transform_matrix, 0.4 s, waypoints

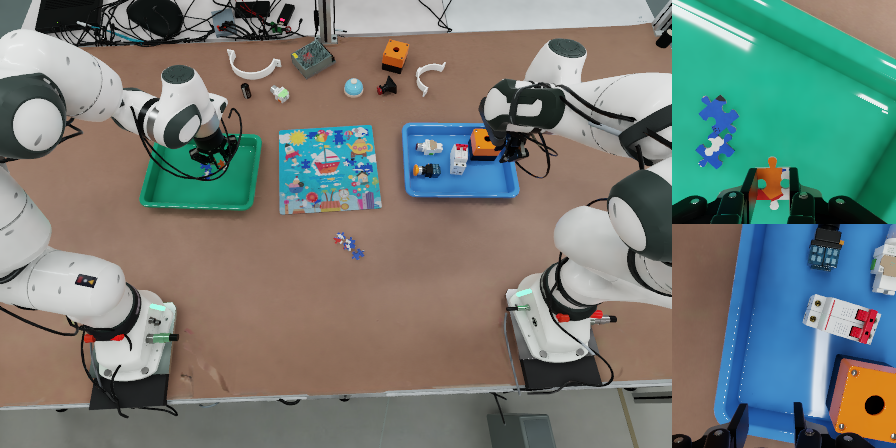R 370 -449 152, 0 0 -100, 99 14 0, 36. L 443 336 53, 0 -1 -100, 36 -93 1, 26. Camera -233 9 1076, 41 0 -91, -4 -100 -1
right matrix: -0.139 0.990 0.000 0.370 0.990 0.139 0.003 -0.449 0.003 0.000 -1.000 0.152; gripper: 0.036
left matrix: 0.933 0.359 -0.002 0.443 0.359 -0.933 -0.007 0.336 -0.004 0.006 -1.000 0.053; gripper: 0.026

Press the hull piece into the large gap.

right matrix: -0.140 0.990 -0.001 0.370 0.990 0.140 0.004 -0.449 0.004 0.000 -1.000 0.152
left matrix: 0.964 -0.266 -0.003 0.435 -0.266 -0.964 0.002 0.236 -0.003 -0.001 -1.000 0.088; gripper: 0.016
